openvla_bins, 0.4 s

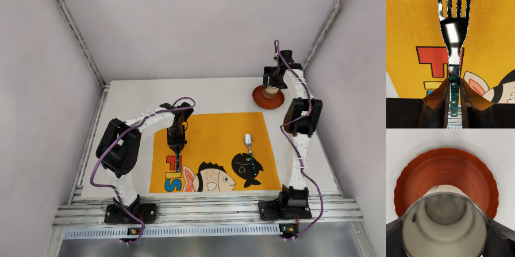R 414 -221 1122, 8 -6 99, 99 8 -8, 73. L -69 96 953, 0 47 88, 100 -5 2, 12. Camera 916, -1 -55 -83

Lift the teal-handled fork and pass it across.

128 137 142 129 128 128 190 128 128 128 128 128 128 0
